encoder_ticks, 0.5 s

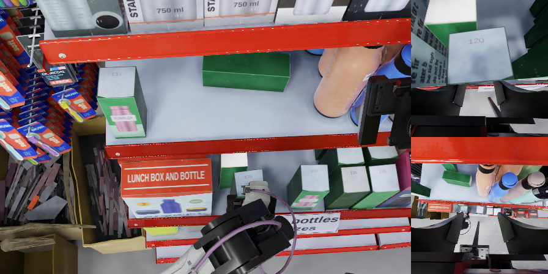R joints -16 58 74 -52 -14 -9, 274 -273 296, 83 1 -56, 0 -100 -1, 87. L joints -66 163 65 54 -51 -37, 279 -105 -219, 89 -10 -44, -11 -99 0, 65. Camera 18 32 884, 38 -4 -93, -11 -99 0
1869,2709,2894,1460,1893,1946,87,1300,3903,2786,2666,1469,1629,65

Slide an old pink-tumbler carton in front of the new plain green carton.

1869,2709,2894,1460,1893,1946,87,1327,3881,2714,2759,1490,1670,25
